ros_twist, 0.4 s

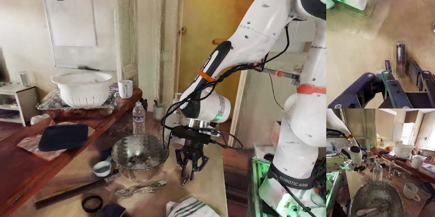R 332 83 21, 0 44 -90, 99 -13 -6, 34. Camera 211 644 528, 35 -86 -38, -92 -39 3

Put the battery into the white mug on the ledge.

twist: {linear: {x: 0.000, y: 0.001, z: 0.000}, angular: {x: 0.00, y: 0.00, z: 0.00}}
gripper: {position: 0.034}
